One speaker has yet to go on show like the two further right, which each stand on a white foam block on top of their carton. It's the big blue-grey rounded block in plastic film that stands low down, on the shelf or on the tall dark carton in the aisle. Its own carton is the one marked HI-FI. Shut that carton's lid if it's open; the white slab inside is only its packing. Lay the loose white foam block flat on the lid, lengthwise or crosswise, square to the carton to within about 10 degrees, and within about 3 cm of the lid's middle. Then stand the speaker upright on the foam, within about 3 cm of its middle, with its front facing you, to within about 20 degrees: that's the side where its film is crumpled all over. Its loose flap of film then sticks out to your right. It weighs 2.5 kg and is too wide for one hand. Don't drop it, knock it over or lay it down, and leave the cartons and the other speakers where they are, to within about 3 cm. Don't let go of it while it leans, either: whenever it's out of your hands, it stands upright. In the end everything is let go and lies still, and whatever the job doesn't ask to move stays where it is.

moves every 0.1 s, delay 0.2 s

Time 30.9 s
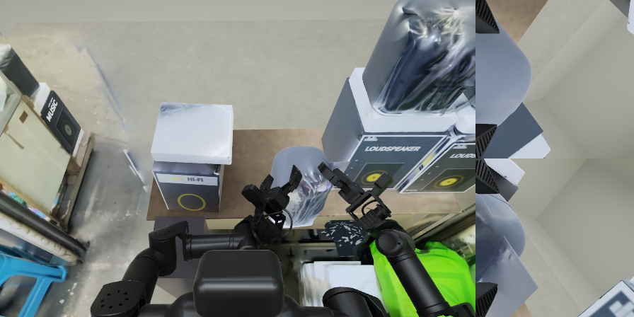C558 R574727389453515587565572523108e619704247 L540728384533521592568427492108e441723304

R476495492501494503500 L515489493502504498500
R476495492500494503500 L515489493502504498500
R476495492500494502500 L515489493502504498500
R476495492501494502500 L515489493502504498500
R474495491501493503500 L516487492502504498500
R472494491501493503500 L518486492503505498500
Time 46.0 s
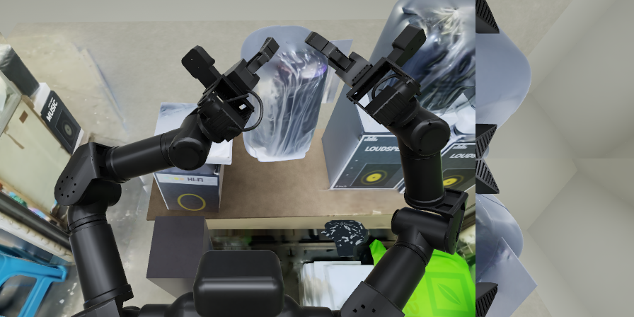C558 R544614406453514587565572524108e606669308 L509617402532523592569428494108e417648322

R455483483504489501500 L520476483506509498500
R455483484503489501500 L520477482506509498500
R455483484503490501500 L520477482506508499500
R455483484504490501500 L521476482506508499500
R456484483504489500500 L522477482505509499500
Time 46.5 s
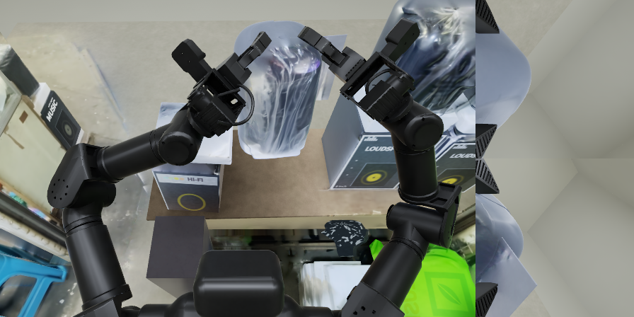C558 R539612407453514587565573524108e603667311 L505615404532523592569427494108e414647321

R455486483503489500500 L521479482505509499500
R454487483504489500500 L520480482506509499500
R453487483504490501500 L519481482506509499500
R454487483504490501500 L520481482506509499500
R454486483504490500500 L521482481505509499500
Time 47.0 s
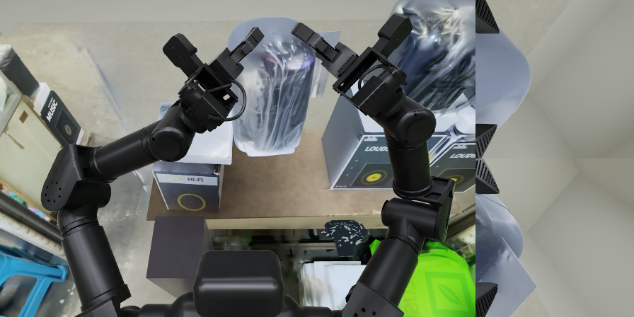C558 R535610408453514587565572524108e600666313 L501613405532523592569428494108e411646320

R455486482504490500500 L521482481505509499500
R454486483504490501500 L521482481505509499500
R455487483503490501500 L522483481506509499500
R455487483503490500500 L522483481506509499500
R455486483504490500500 L523483481505509499500
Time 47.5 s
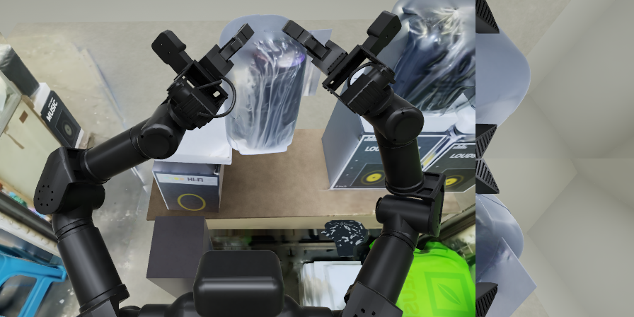C558 R530609409453513587564573524108e596665315 L495611406531523592569428494108e408647319

R457486483504490500500 L524483481505510499500
R457487483503490501500 L524484481505510499500
R456488482503490501500 L523485482505509499500
R455488482504490500500 L522485482505509500500
R455488483504490500500 L523485482505510500500
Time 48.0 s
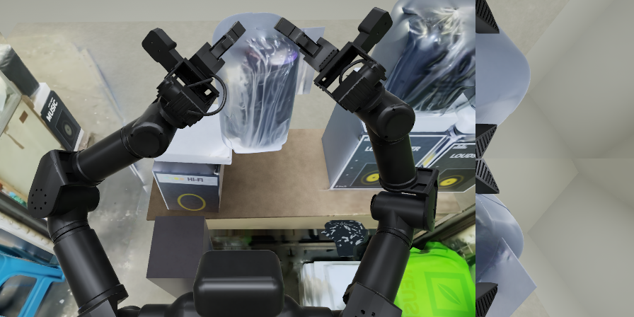C558 R525608410453514587564573524108e593664317 L491610407532522592568427494108e405647317

R455487483504490501500 L523484482505510499500
R455487483504490501500 L523484482505509499500
R455487482503490500500 L523485482505509499500
R455487482503490500500 L523485482505509499500
R455487481504490501500 L523485482505510500500
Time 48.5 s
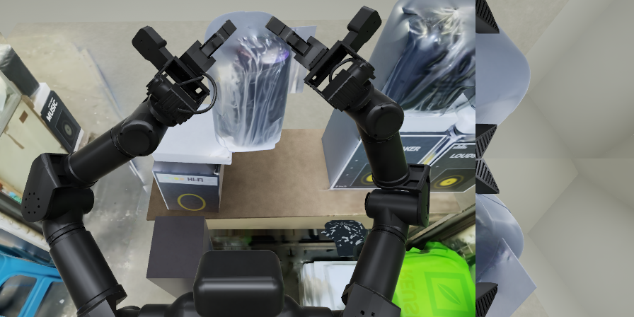C558 R521608411452514587565573524108e590664319 L486610407531522592568427494108e401648316

R455487482504490501500 L524485482505510500500
R457488481504490500500 L525486482505509499500
R456488481504490500500 L524486483505509499500
R455488481504490501500 L524486482505510499500
R455488481504490501500 L523485482505510499500
